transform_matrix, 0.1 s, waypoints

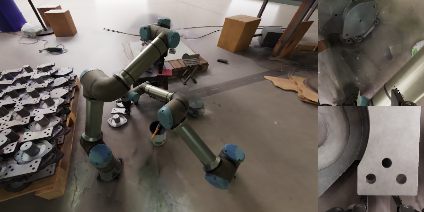R 500 320 29, -1 1 -100, 100 -6 -1, 30. L 515 27 455, -4 4 -100, -99 11 4, 41. Camera -340 57 954, 71 -1 -71, -2 -100 0
right matrix: 0.058 0.998 -0.011 0.500 0.998 -0.058 0.006 0.320 0.005 -0.012 -1.000 0.029; gripper: 0.030
left matrix: -0.108 -0.993 -0.037 0.515 -0.993 0.106 0.044 0.027 -0.040 0.042 -0.998 0.455; gripper: 0.041

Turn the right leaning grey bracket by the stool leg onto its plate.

right matrix: 0.066 0.998 -0.011 0.500 0.998 -0.066 0.001 0.320 0.001 -0.011 -1.000 0.049
left matrix: -0.032 -0.999 -0.039 0.515 -0.999 0.030 0.043 0.037 -0.042 0.040 -0.998 0.460; gripper: 0.042
